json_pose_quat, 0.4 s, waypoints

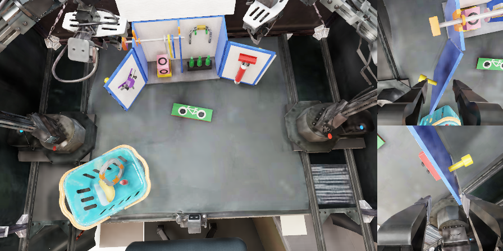R 210 -207 294, -6 -6 -100, 69 -72 0, 34. L 197 219 292, -1 -1 -100, -17 -99 1, 34. Camera -182 14 814, 25 -1 -97, -5 -100 -1
{"right": {"position": [0.210, -0.207, 0.294], "rotation": [0.016, 0.927, 0.372, -0.040], "gripper": 0.034}, "left": {"position": [0.197, 0.219, 0.292], "rotation": [0.005, 0.997, -0.083, -0.005], "gripper": 0.034}}

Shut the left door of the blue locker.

{"right": {"gripper": 0.035}, "left": {"position": [0.153, 0.220, 0.260], "rotation": [-0.001, 0.989, -0.144, -0.013]}}
